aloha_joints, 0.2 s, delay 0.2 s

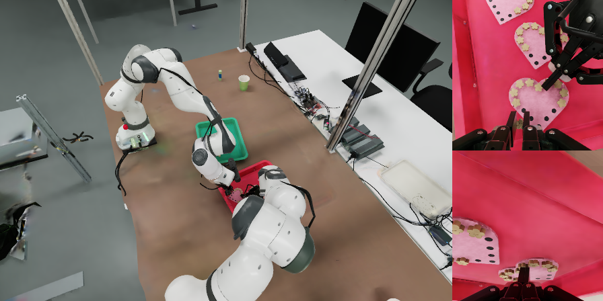R joints 11 39 26 -118 48 139 44, 370 -85 23, -42 57 -70, -80 -60 -1, 0. L joints -44 34 -22 -112 58 144 -100, 322 -35 51, 38 -5 -93, -15 -99 -1, 11. Camera 48 -609 1196, 24 56 -79, 92 -40 0
[-0.773, 0.598, -0.386, -1.962, 1.017, 2.514, -1.748, 0.13, 0.186, 0.685, 0.445, -2.053, 0.841, 2.431, 0.774, 0.00]

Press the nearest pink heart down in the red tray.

[-0.772, 0.652, -0.367, -1.930, 1.056, 2.544, -1.754, 0.00, 0.189, 0.695, 0.442, -2.050, 0.839, 2.436, 0.772, 0.01]
